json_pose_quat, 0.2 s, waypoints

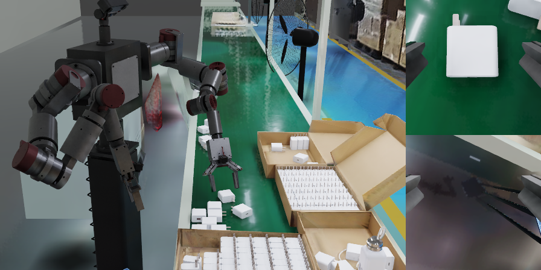R 312 -473 157, 28 -1 -96, 63 -75 20, 82. L 458 -51 35, 31 -40 -86, -78 -62 0, 81. Camera 941 -1613 857, -32 88 -34, 94 35 0
{"right": {"position": [0.312, -0.473, 0.157], "rotation": [0.056, 0.926, 0.350, 0.132], "gripper": 0.082}, "left": {"position": [0.458, -0.051, 0.035], "rotation": [0.115, 0.870, -0.419, 0.235], "gripper": 0.081}}

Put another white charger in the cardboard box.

{"left": {"position": [0.458, -0.052, 0.031], "rotation": [0.114, 0.869, -0.420, 0.235], "gripper": 0.083}}
